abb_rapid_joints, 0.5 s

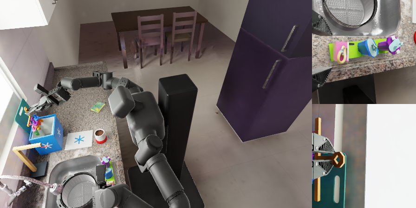R joints -50 -60 29 -109 -92 43 -42, 652 -305 325, 92 4 -38, 4 -100 1, 14. L joints 59 76 51 -151 23 37 -64, 237 210 127, -4 -50 -87, -100 8 0, 63. Camera 96 690 1164, -19 -70 -69, -96 26 0
T_ROB_R: MoveAbsJ [-50.2,-60.0,28.9,-108.7,-92.4,43.3,-41.9], vmax, fine, tool0;
T_ROB_R: g_MoveTo 14.0;
T_ROB_L: MoveAbsJ [58.6,76.3,50.9,-150.8,23.3,36.7,-64.3], vmax, fine, tool0;
T_ROB_L: g_MoveTo 62.7;

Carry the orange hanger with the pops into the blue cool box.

T_ROB_R: MoveAbsJ [-42.4,-60.3,30.7,-109.3,-86.2,36.2,-38.4], vmax, fine, tool0;
T_ROB_R: g_MoveTo 0.0;
T_ROB_L: g_MoveTo 62.6;
